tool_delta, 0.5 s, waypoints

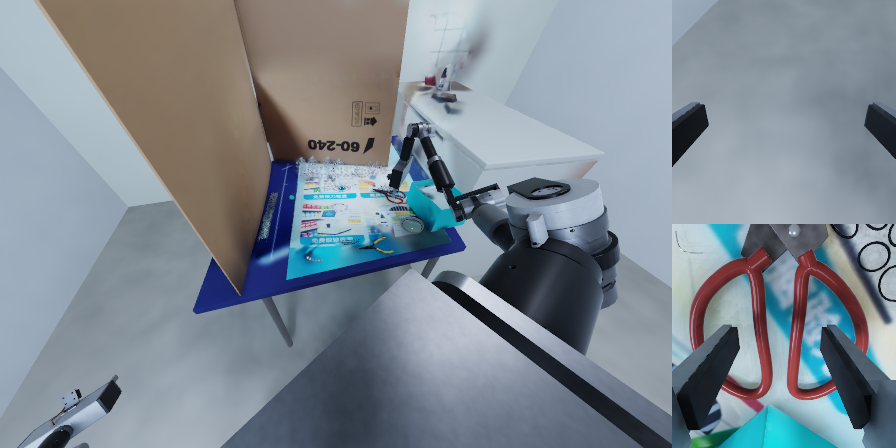R 280 630 814, -1 100 1, 50 0 87, 40. L -695 787 88, -50 67 55, 76 2 65, 82. Base. Head -40 45. Camera 657, 0 72 70, 100 0 0

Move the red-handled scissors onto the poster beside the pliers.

R500501512500500500473 B500500500 E501500
